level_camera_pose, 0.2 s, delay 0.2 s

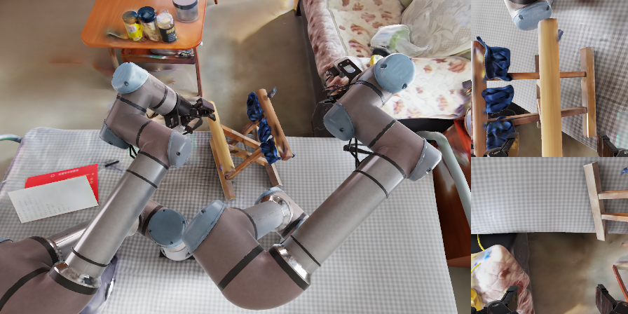R 323 660 547, 1 87 48, -100 -2 5, 88. L -104 728 510, 48 86 18, -84 51 -19, 88. Camera 1435, 0 88 47, 100 0 0
R581665387501587548400498505088 L474682377548586518416551481088

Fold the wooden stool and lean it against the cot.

L477683375551585515418553477088
